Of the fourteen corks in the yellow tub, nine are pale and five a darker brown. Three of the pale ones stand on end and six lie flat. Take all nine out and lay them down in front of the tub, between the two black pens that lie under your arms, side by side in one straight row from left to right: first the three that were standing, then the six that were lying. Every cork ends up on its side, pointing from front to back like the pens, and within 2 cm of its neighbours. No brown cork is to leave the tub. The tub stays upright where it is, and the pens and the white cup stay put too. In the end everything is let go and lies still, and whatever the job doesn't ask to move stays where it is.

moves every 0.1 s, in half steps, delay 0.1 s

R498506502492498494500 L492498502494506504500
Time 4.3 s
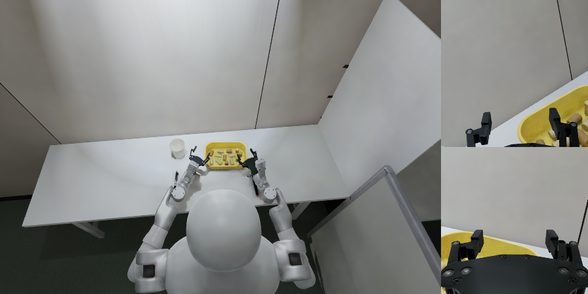C557 R533774425459496591409507459070e586784290 L478771428542492591589523461071e418781295

R496510504485496489500 L484496501488512507500
R492510508473490481500 L464484506477524515500
R487518509461488474500 L454482506469534518500
R489514511460488470500 L437470513467536522500
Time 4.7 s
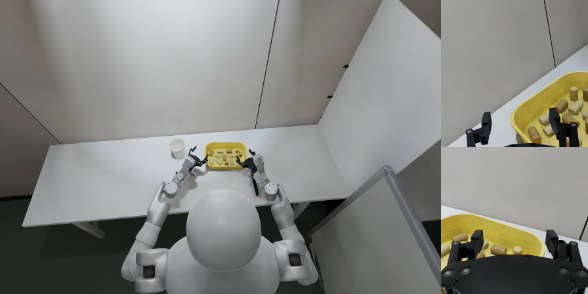C557 R532779426456516588412509454070e589781295 L475772427555508583581521445071e411776298

R485514511458486468500 L437474513463536524500
R487516515454484465500 L437470515465534522500
R487518519450484463500 L441472513467534522500
R489516519454486465460 L445476513469532520500
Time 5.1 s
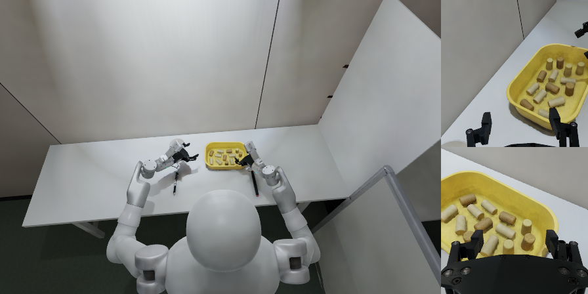C557 R529785427456556570420510441070e593773314 L465769427572538558558513420071e400760312

R489512517460488470460 L447476515471530518500
R495512516467490474470 L459480514477522515500
R505510516475492477489 L473482513483516511500
R511512517477494475500 L490490507492508506500
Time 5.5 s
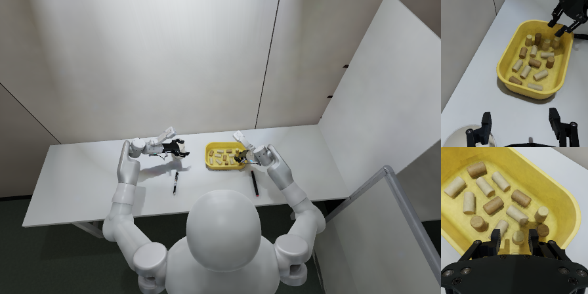C557 R526789429463581546427506432031e594753336 L456766429576556534540501408071e399744327

R503514512473492477500 L498494506e492470508
R505512516471492474500 Le486476497
R499512514469492474500 L490504501
R501508514475492477500
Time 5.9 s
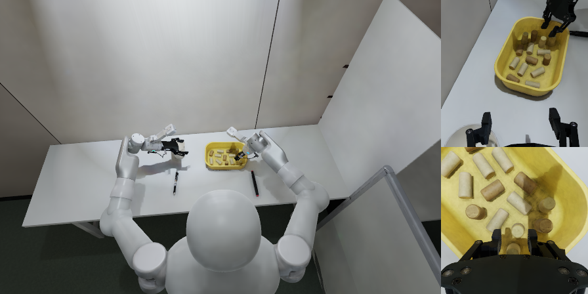C557 R525793430474593525433501426030e589731349 L455765429576558531538500407071e399739330

R503506514481494481500e416430534
R507504510491498487500
R510498509500502494500 Le492488498
R506500502 Le492488498
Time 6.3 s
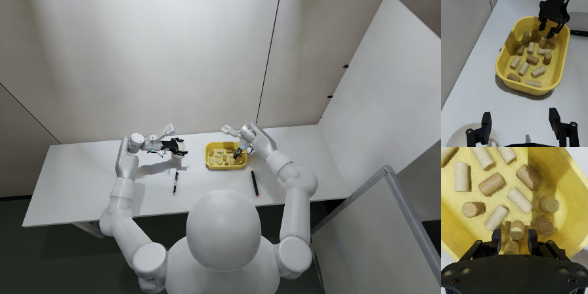C557 R525794432483598514435500424030e576719356 L455765429576557531538500407071e399738330

L494500500
hold
hold
hold
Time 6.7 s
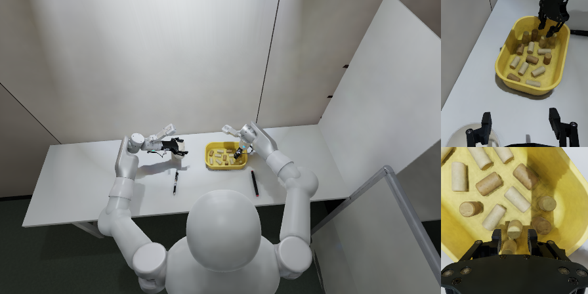C557 R526794432484598514435500424030e576719355 L455765429575558531538500407071e399737330

hold
hold
hold
hold
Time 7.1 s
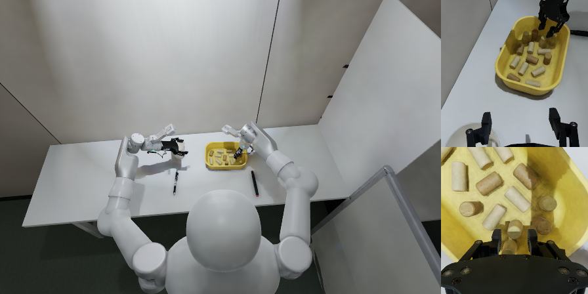C557 R526794432484598514435500424030e575720356 L455765429575558531538500407071e398737330

hold
R500510502498498498500
R500518502496496494500
R498526504496494492500
R498528506498494494500
R502526504
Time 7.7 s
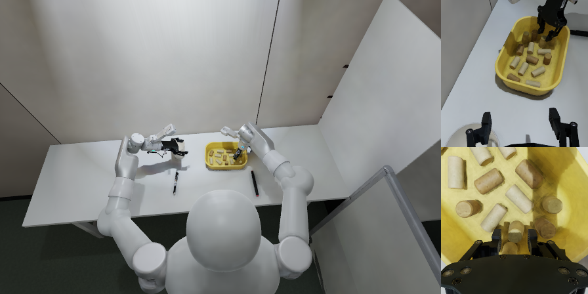C557 R525798432486598511437499422030e571720356 L455765429575558531538500407071e398737330

R502526500
R500518500
R498514500e492494502
R498508502e494490502
